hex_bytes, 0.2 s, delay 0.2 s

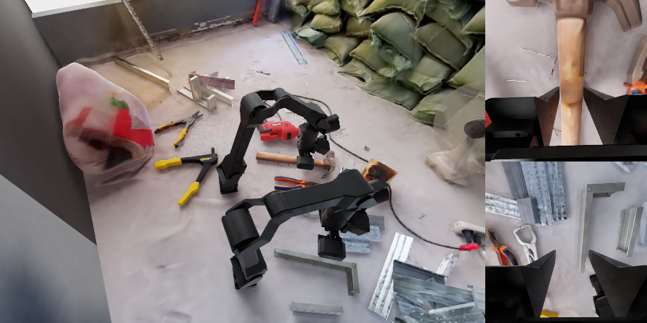R 231 684 272, 0 100 0, -21 0 -98, 52. L 244 807 631, 0 100 0, -15 0 -99, 32. Camera 825, 0 79 61, 100 0 0

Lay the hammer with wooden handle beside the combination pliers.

8008008008008008006468028017F68068097FF731
